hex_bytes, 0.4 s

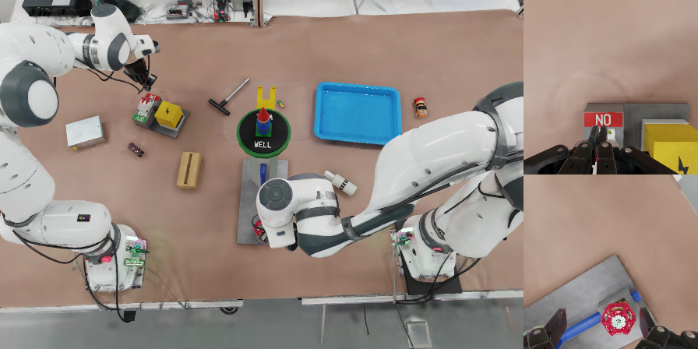R 23 980 215, 1 100 4, -53 4 -85, 76. L -452 1008 755, 0 100 0, 93 0 -36, 0. Camera 1120, -2 93 37, 100 2 0

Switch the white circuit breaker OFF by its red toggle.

74D8398818167FC75E16A800800800800800800FFF
